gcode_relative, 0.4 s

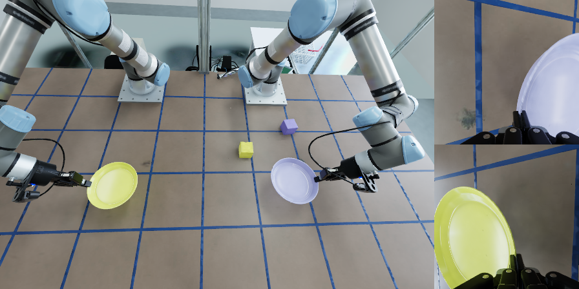R 637 -437 113, 0 59 -81, 0 -81 -59, 4. L 623 475 117, 0 -46 -89, 1 -89 46, 4. Camera 865 12 815, -50 6 -86, 2 100 6

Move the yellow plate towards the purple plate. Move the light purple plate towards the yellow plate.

T1 G91 G1 X-0.1 Y-0.1 Z-0.3 A0.0 B0.0 C0.0 S0.3
T2 G91 G1 X-0.4 Y-0.1 Z-0.3 A0.0 B0.0 C0.0 S0.3
